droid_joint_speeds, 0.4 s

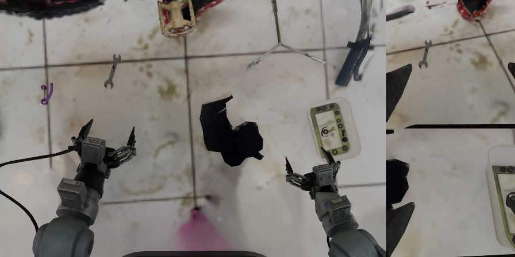R joints -81 33 -14 94 44 6 21, 329 -312 81, 72 12 -69, 26 -96 11, 101. L joints 93 -75 -28 -116 -12 31 2, 409 197 222, 78 -16 -60, -18 -98 3, 101. Camera 369 14 1001, 3 -1 -100, -1 -100 1

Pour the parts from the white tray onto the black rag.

[0.16, -0.15, -0.22, -0.09, 0.14, 0.09, 0.11, 0.00, 0.00, 0.00, 0.00, 0.00, 0.00, 0.00, 0.00, 0.00]
